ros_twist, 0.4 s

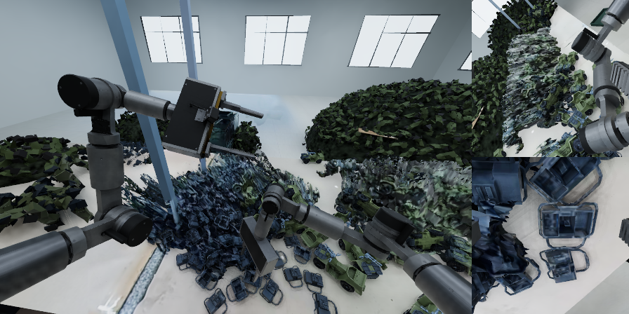R 431 -56 121, -7 16 -98, -91 -41 0, 92. L 467 -40 639, -9 -97 -23, -71 23 -67, 92. Base. Camera 137 1 787, 85 -1 -53, 0 -100 1

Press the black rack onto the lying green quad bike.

right_twist: {linear: {x: -0.051, y: 0.059, z: -0.113}, angular: {x: -0.08, y: -0.04, z: 0.00}}
right_gripper: {position: 0.092}
left_twist: {linear: {x: 0.000, y: 0.000, z: 0.000}, angular: {x: 0.00, y: 0.00, z: 0.00}}
left_gripper: {position: 0.092}
cmd_vel: {linear: {x: 0.000, y: 0.000}, angular: {z: 0.000}}
